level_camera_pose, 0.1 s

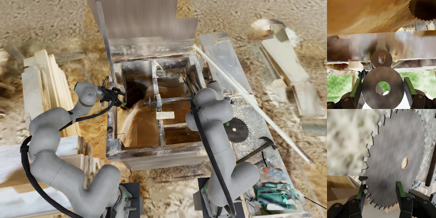R 452 1260 574, 37 72 -59, 39 -69 -61, 57. L -290 1138 716, 78 61 10, -12 0 99, 77. Camera 1230, -1 87 49, 100 1 0
R613815393537572441539431439057 L427785429578561510488500599077

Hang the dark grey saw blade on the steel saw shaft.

R613816393537572442539431439058 L427785429578561510488500599038
